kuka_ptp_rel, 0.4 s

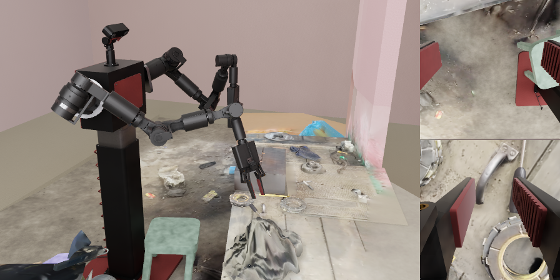R joints -30 99 96 -50 -15 87 72, 665 -110 68, 37 -18 -91, -68 -72 -14, 36. L joints 50 72 -96 -113 -49 142 -49, 379 455 159, 1 -3 -100, -2 -100 3, 86. Camera 1024 -1678 888, -32 88 -34, 94 34 0

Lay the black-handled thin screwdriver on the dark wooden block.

R: PTP_REL {A1 -1.15, A2 1.22, A3 2.85, A4 0.62, A5 -4.48, A6 0.21, A7 4.77}
R: GRIP(36.5)
